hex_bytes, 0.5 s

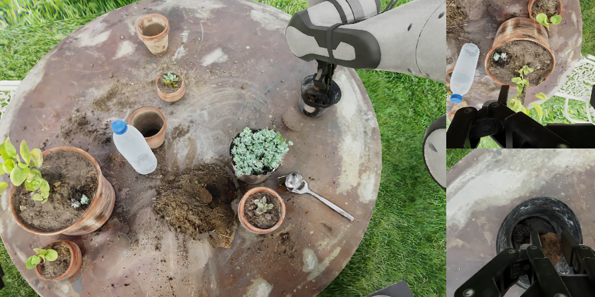R 299 719 530, 25 95 -17, -51 -2 -86, 31. L -354 452 5, -16 88 45, -93 2 -36, 89. Camera 841, 0 91 42, 100 0 0

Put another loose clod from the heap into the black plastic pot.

8078008017F97F07EFFEF800800800800800800000
